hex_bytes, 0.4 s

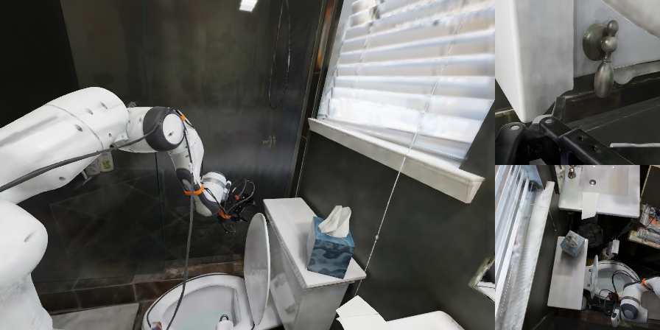R 76 595 828, 84 50 18, -49 86 -11, 86. Camera 558, 3 38 93, 100 -8 0

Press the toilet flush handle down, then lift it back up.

80B7FD9228068057F5AC3
